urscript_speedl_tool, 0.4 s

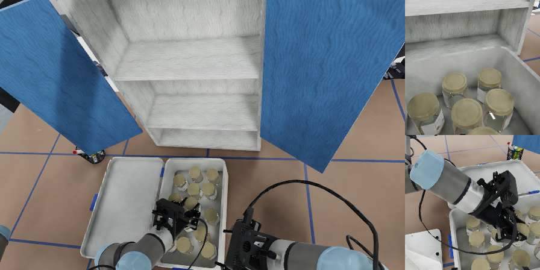R -65 650 77, -68 70 22, 31 0 95, 72. L -189 832 243, 34 64 69, 90 0 -44, 47. Camera 923, -15 84 53, 98 18 0

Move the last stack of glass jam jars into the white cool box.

speedl(in_tool([0.000, -0.001, 0.000, 0.00, 0.00, 0.00]), a=5) # right
rq_move(46) # right
speedl(in_tool([0.000, 0.000, 0.003, 0.00, 0.00, 0.00]), a=5) # left
rq_move(234) # left
